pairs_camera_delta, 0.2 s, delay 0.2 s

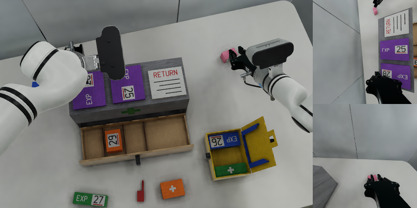R 223 -143 948, -28 -49 82, 93 -34 12, 21. L -174 -96 820, -6 -14 99, 13 98 15, 0. Camera 900, 0 -33 -94

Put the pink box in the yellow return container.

R: position x=-4 y=+5 z=+2 rotation rx=-0.5 ry=+0.2 rz=-0.2 grip=+1 | L: position x=+0 y=+0 z=+0 rotation rx=+0.0 ry=+0.0 rz=+0.1
